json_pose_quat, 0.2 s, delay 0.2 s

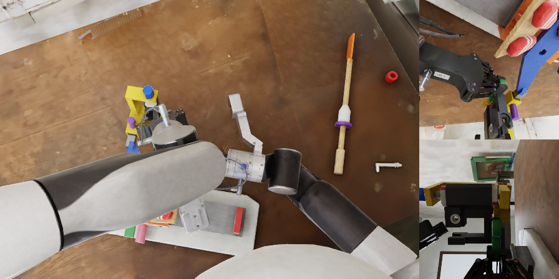R 403 -7 113, 59 81 1, 0 1 -100, 11. L 434 -28 202, 55 -1 -83, 10 99 5, 37. Camera 154 5 979, 25 -12 -96, -44 -90 0
{"right": {"position": [0.403, -0.007, 0.113], "rotation": [0.677, -0.668, 0.220, -0.216], "gripper": 0.011}, "left": {"position": [0.434, -0.028, 0.202], "rotation": [0.288, 0.052, 0.956, 0.009], "gripper": 0.037}}

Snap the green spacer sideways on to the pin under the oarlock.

{"right": {"position": [0.410, -0.009, 0.115], "rotation": [0.679, -0.666, 0.220, -0.217], "gripper": 0.000}, "left": {"rotation": [0.289, 0.053, 0.956, 0.009], "gripper": 0.038}}
